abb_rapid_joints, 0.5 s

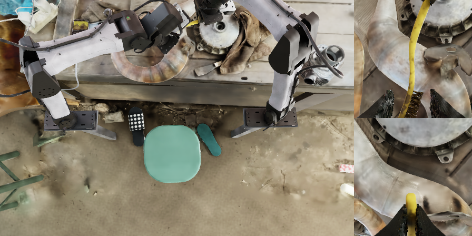R joints 38 114 110 -72 -5 107, 330 -118 166, 13 21 -97, -92 -34 -20, 9. L joints -65 108 100 -49 -20 -6, 258 -9 197, 52 -32 -79, -74 -64 -23, 37. Camera -168 -30 904, 19 0 -98, -1 -100 -1
T_ROB_R: MoveAbsJ [38.1,114.2,110.0,-72.0,-4.6,107.4], vmax, fine, tool0;
T_ROB_R: g_MoveTo 9.4;
T_ROB_L: MoveAbsJ [-64.8,108.2,99.8,-48.6,-19.8,-5.6], vmax, fine, tool0;
T_ROB_L: g_MoveTo 36.6;

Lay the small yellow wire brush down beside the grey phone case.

T_ROB_R: g_MoveTo 0.0;
T_ROB_L: MoveAbsJ [-63.3,114.3,103.5,-45.8,-18.7,-4.9], vmax, fine, tool0;
T_ROB_L: g_MoveTo 36.0;
